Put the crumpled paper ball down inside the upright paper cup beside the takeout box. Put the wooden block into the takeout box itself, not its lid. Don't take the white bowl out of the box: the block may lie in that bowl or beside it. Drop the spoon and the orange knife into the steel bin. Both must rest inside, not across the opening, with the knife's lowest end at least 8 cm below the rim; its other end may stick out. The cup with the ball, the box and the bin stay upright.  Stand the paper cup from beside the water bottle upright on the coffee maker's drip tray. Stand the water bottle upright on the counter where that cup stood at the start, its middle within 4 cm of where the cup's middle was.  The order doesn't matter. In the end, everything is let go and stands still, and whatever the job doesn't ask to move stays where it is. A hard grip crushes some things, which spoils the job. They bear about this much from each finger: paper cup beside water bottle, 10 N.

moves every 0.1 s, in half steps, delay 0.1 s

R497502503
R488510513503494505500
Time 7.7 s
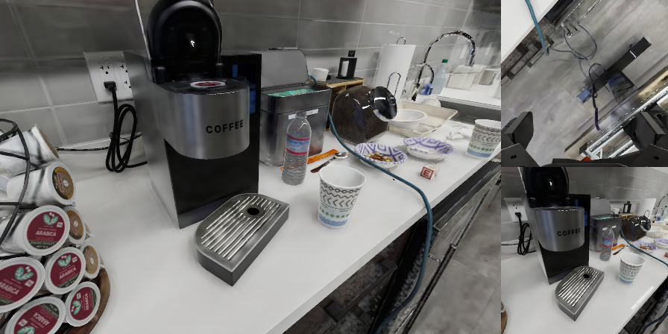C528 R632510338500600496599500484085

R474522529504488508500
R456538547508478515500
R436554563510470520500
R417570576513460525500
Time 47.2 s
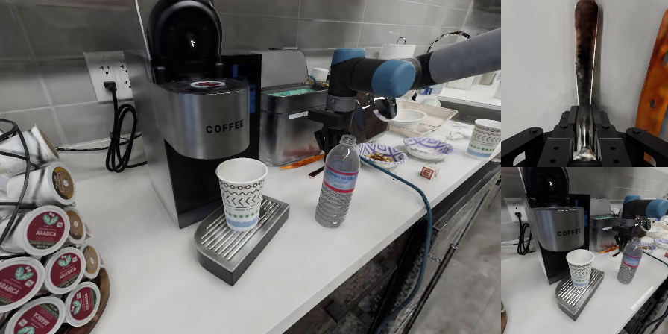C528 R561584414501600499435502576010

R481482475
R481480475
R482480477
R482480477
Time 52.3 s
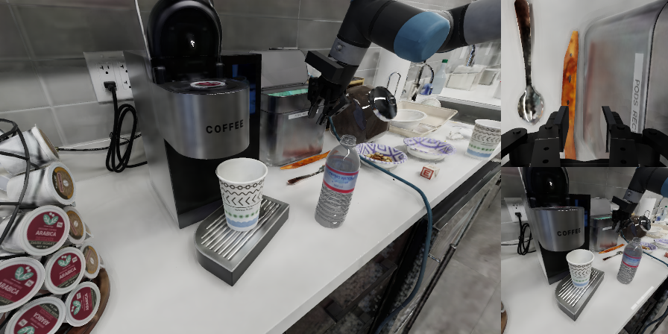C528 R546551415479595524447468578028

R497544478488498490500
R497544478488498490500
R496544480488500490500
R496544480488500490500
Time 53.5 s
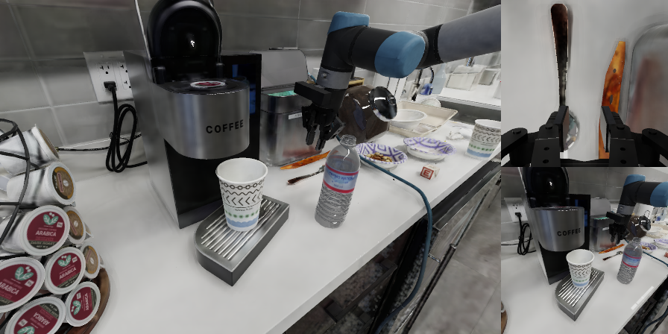C528 R545567407491599510443487581028

R497530484492500493500
R496528486494500494500
R496524486494500494500
R495522488494498494500
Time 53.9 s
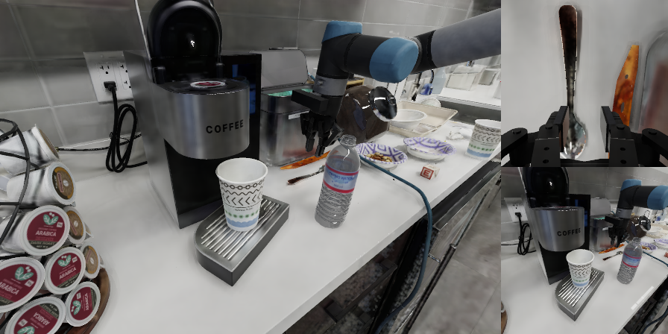C528 R545571406494600507443491581028

R497520491495498494500
R497518491495498494500
R496516492495500496500
R496514492
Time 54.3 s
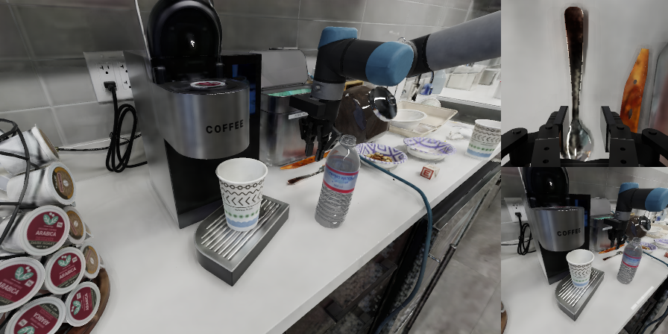C528 R545574404496600504442494581028

R496512492497500497500
R496512492
R495510494497500497500
R497510495
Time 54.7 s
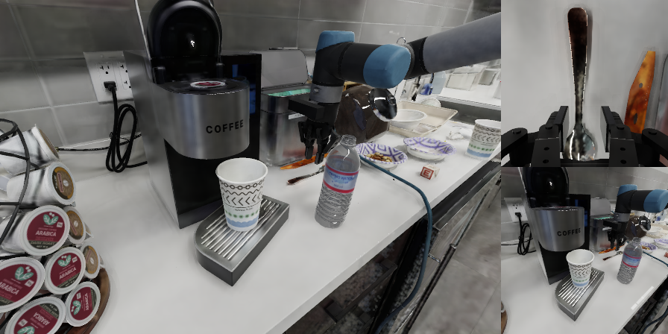C528 R545575403497600503442496581028

R497508495
R497508495
R497506495499500497500
R497506495
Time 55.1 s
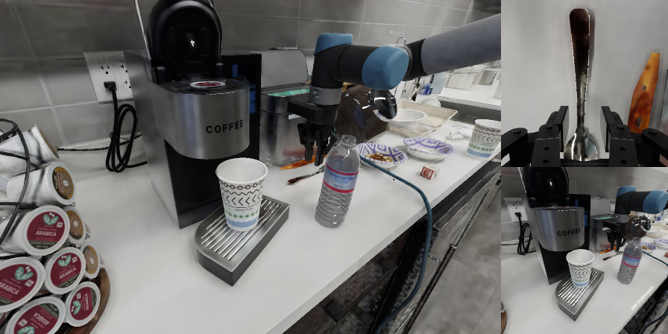C528 R545577403498600502442497582028

R497508495497498497500
R497508495
R497508497
R497506497
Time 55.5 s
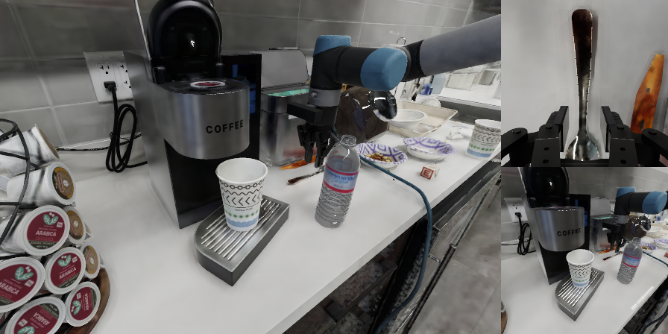C528 R545578402499600501442499581028

R497506497499500497500
R497506497
R497504497
R497502497
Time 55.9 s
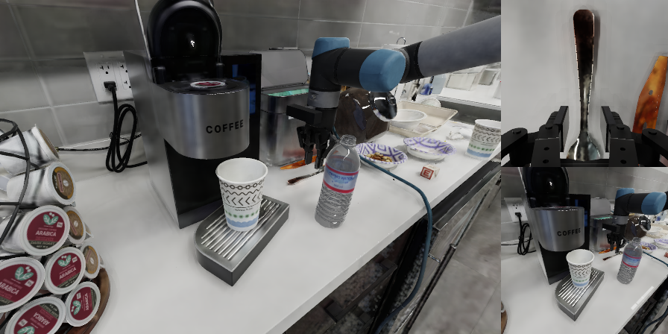C528 R545579402500600500442500581028

hold
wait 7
R493508496
R486516491498498499500
R479524487498496499500
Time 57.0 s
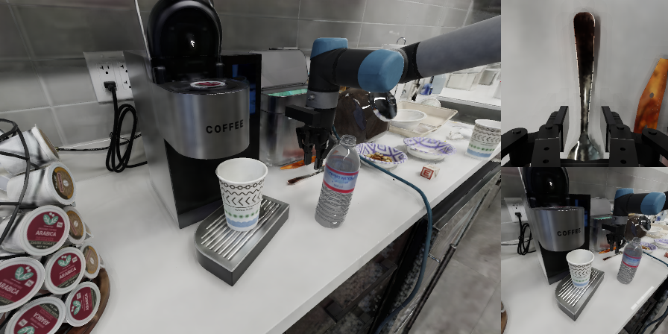C528 R544579402500600500442500581028

R474528483
R472530483500494500500
R472528483
R478524484
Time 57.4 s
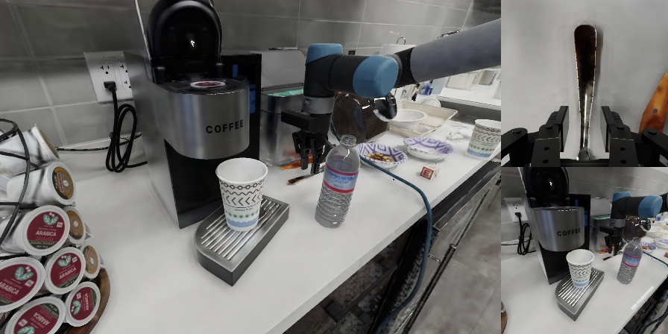C528 R542582400501600499441501580028

R485520489
R492520493
R495518496
R499516497
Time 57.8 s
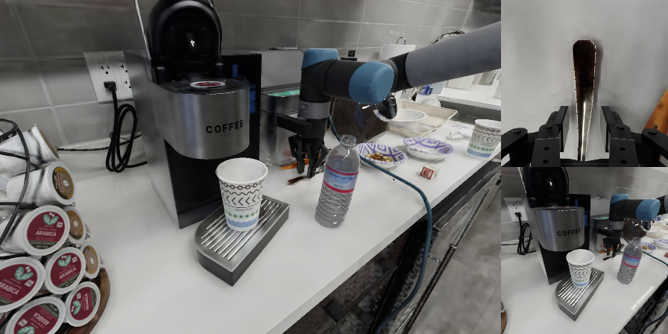C528 R539584398501600500440500580028

R501514498
R501510498
R501508498500500500472
R501506498500500500472
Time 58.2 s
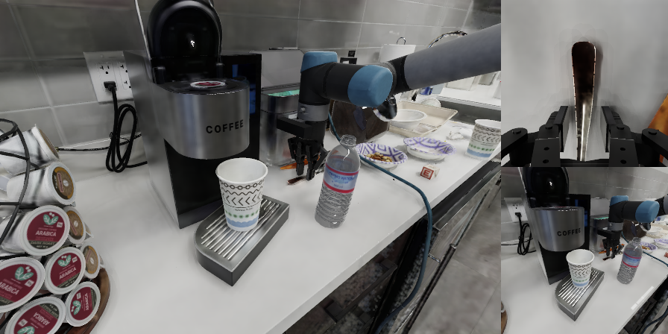C528 R539585398500600500439500580028

R501506498500500500472
R501506498
R501504498500500500485
R501504498500500500486
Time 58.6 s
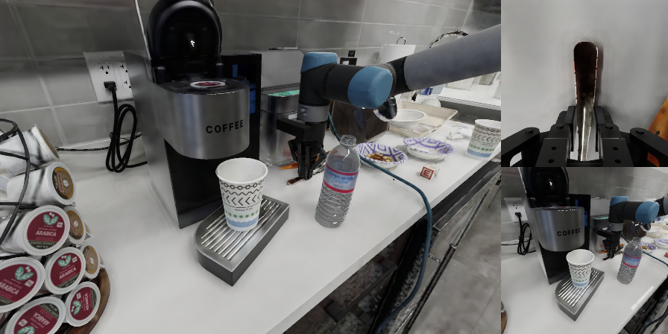C528 R539586398500600500439500580014

R501502498498500499486
hold
R503494499
R501486498
R500474500
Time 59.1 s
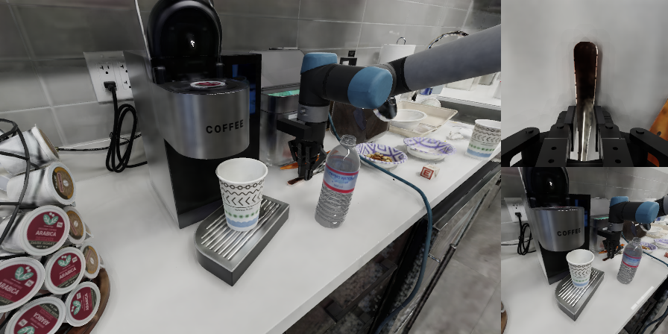C528 R539586398501600500439501580014

R500462500
R499452502
R499442502
R499450504
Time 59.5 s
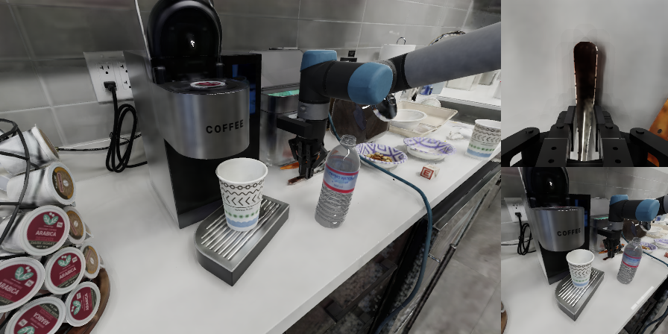C528 R540584398501600499439502580014

R497458503
R497468503
R497476503
R497480503
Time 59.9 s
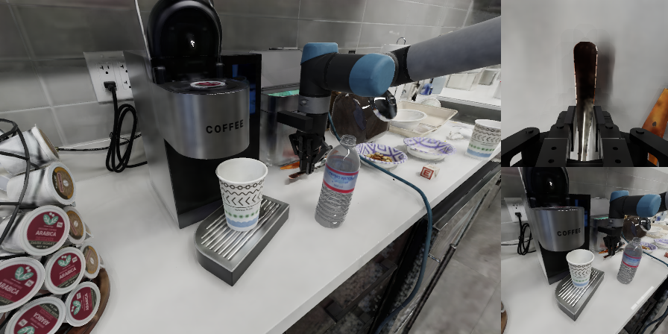C528 R540581398502600498439502580014

R497480503
R499482504
R499486504
R499492502
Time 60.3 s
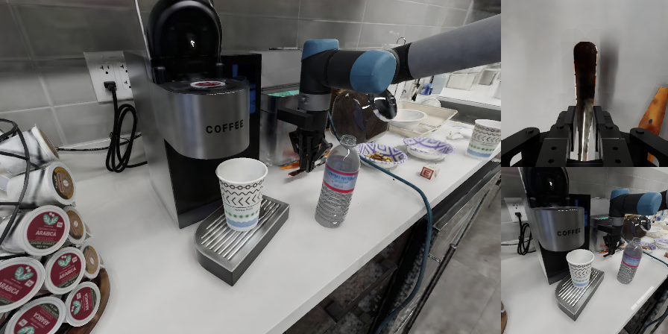C528 R539579398501600499439501580014

hold
hold
R502504501
R502504501
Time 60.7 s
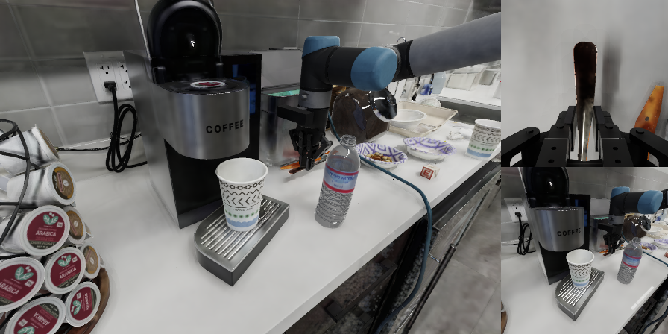C528 R539578398500600499439501580014

R502504501
R500504500
R500504500
R501504498
R501504498
R500504500
R496480511506502506490
R485418539521506519490
R475326572540510538490
R472230596560514557490
R478258581553512551490
R487214580560512557490
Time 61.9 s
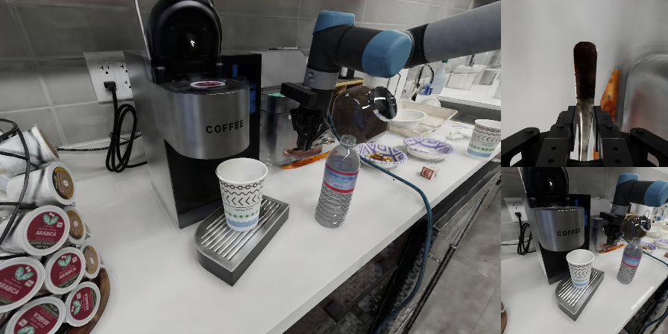C528 R537562406488598513443482580014

R496284553544508541490
R502268545547508542490
R507298532539506536490
R508348521529506526490
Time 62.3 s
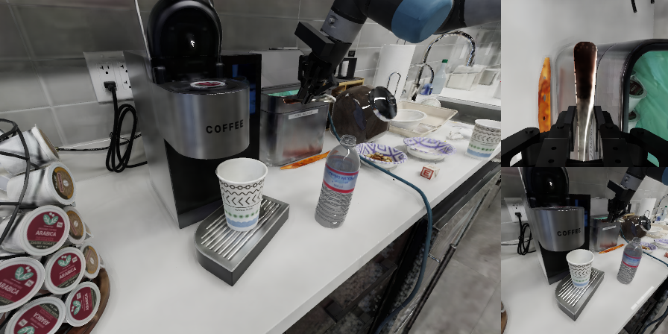C528 R535533414470589534453455576014

R506398513519504519490
R505442506512502510490
R502468501506502506490
R502482501
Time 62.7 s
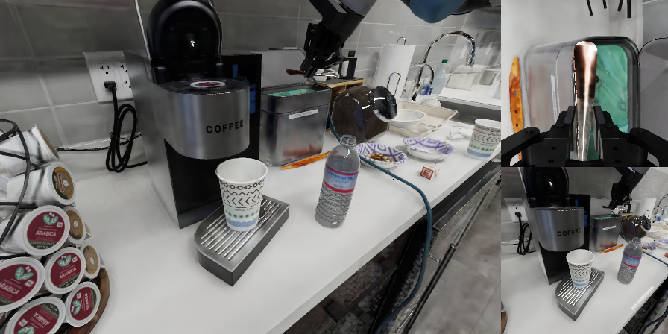C528 R536519416463582543459444572014

R501490498
R501494498
hold
hold
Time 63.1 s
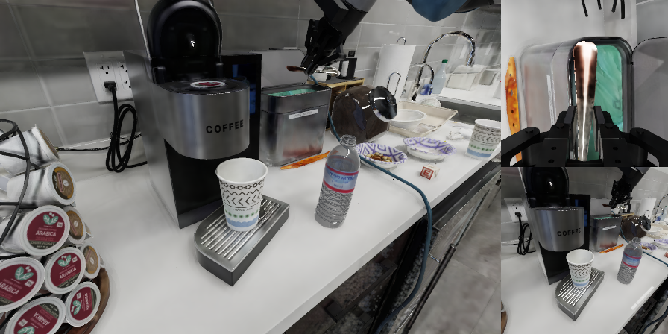C528 R536517416463581544460443571014

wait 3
R496506511497498501490
R493510521494498505490
R490514532493498508490
R487518540493500510490
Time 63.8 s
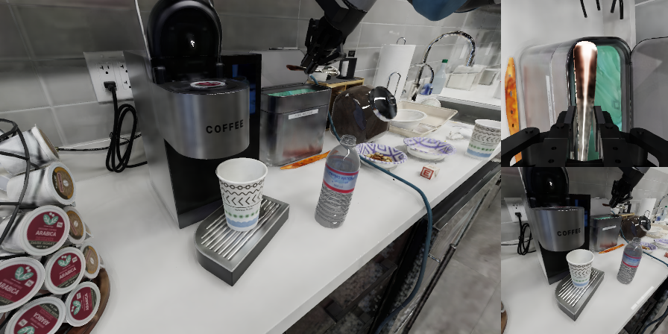C528 R536517416462581544460443571014

R486520544493500510490
R488520538493500508490
R485520539493500508490
R485520541493500510490
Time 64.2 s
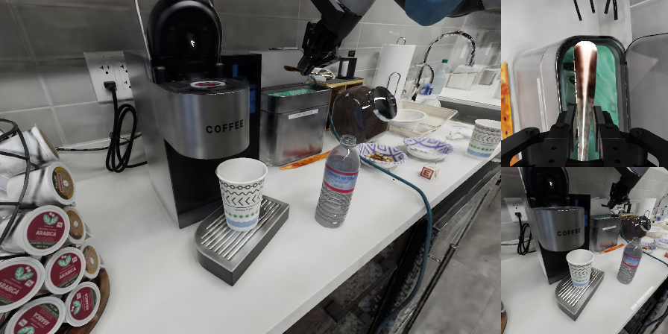C528 R535519421458581541462443573014

R484522543493500510490
R484522545492500512490
R485522548492500512490
R487520540493500510490
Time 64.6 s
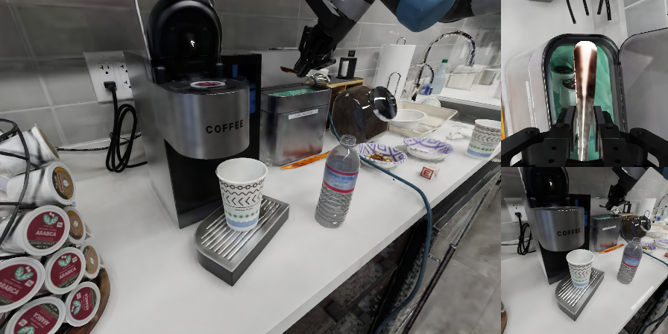C528 R533520425455580539465444575014

R485518539485500520490
R485518539480500531490
R485520539472500541490
R487522540468500548490
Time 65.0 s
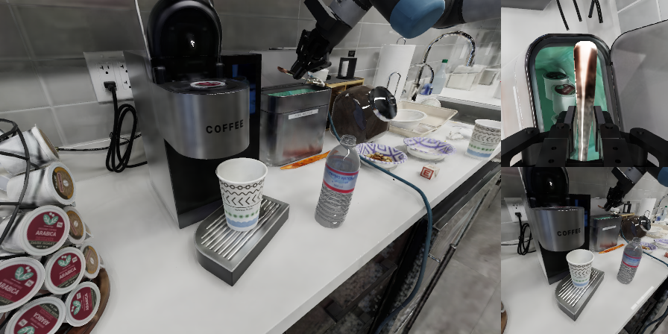C528 R531522430448578535469445578014

R493528536465500552490
R499532531464500554490
R501528523472500541528
R501524515481500527528
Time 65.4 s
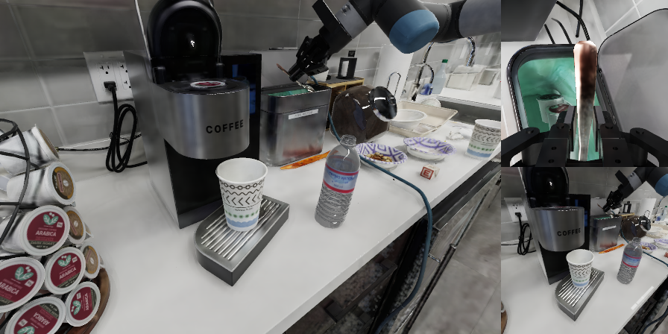C528 R530524434433570525480451585014

R501518509489500515528
R500514506493500508528
R501514504497500503520
R501512504497500501505
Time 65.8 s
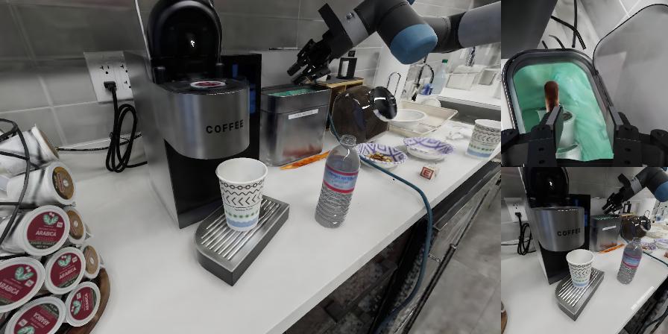C528 R530525435426564521485454587040

R501512503
R499510502
R500506500
hold
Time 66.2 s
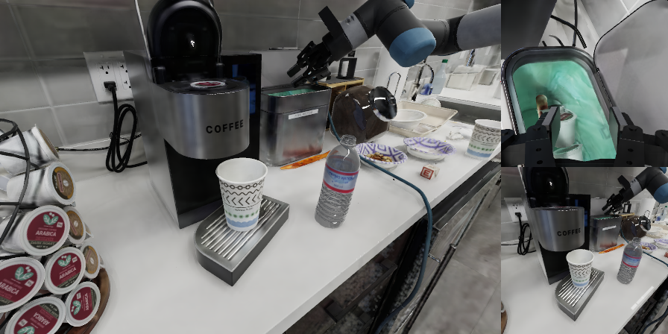C528 R530527435426564520485455588042

hold
hold
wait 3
R507496490505496491500
R513496479509494484500
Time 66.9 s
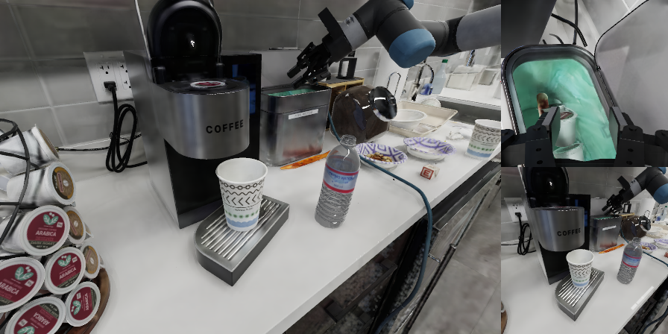C528 R530527435426565520485455588042

R519494473511492478500
R524492466515490473500
R527490462516488469500
R527490462516488469500
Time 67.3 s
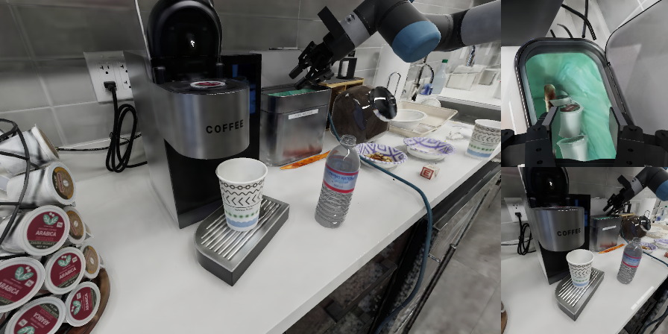C528 R532528433431570521478453585042

R527488460519488468500
R527488460519488468500
R527486462518488470500
R527486460519488468500
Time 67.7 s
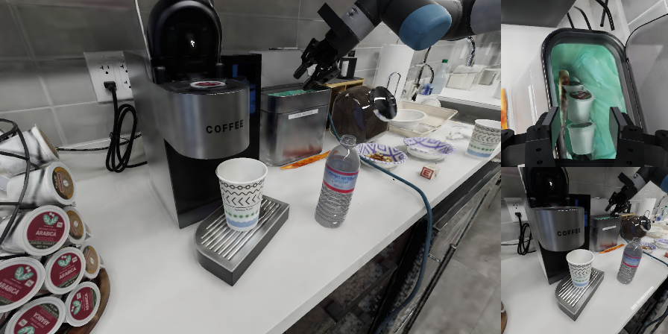C528 R536527428440577523468451581042

R527484460519488468500
R527484462516490469500
R527484462516490469500
R524484466515490471500
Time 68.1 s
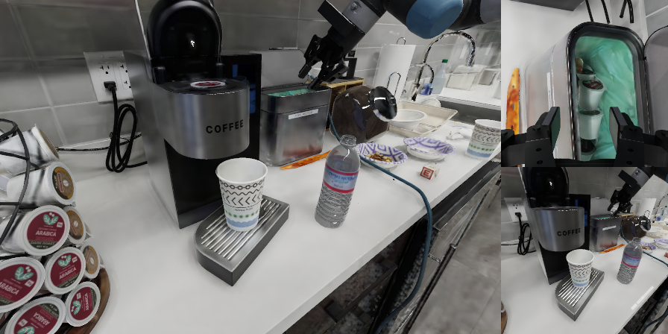C528 R539527424449582526457450575042

R523484467515490473500
R520484471514490477500
R519484473513492479500
R516484476510492480500
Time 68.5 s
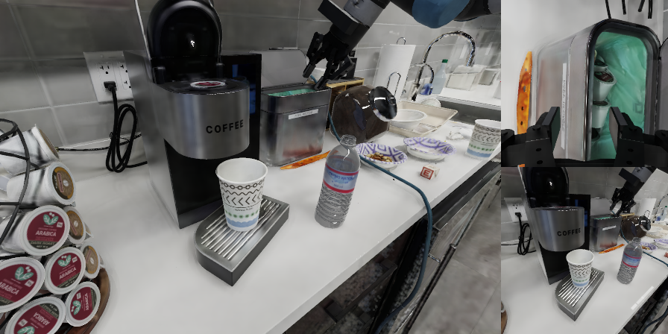C528 R542526420458586529449451570042

R516484478510494482500
R513484479509494484500
R512484481509494486500
R512484483508494488500
